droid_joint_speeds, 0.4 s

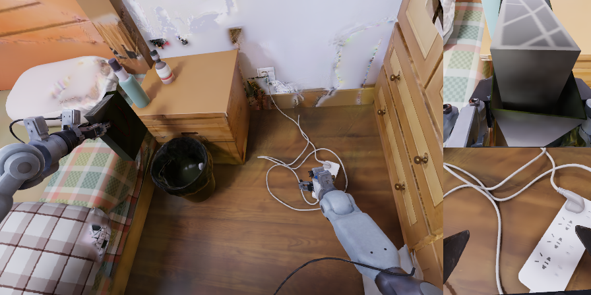R joints -58 41 4 76 56 -19 5, 545 -446 140, 71 0 -71, 0 -100 0, 100. L joints -49 -29 72 -99 -115 36 -25, 678 219 655, 80 -25 -55, -30 -95 0, 50. Camera 75 -248 1186, 58 14 -81, -13 -96 -26

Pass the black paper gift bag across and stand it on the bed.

[-0.06, 0.11, 0.09, 0.03, 0.09, 0.00, 0.27, 0.00, 0.01, 0.02, 0.02, 0.10, -0.08, -0.06, -0.20, 0.91]
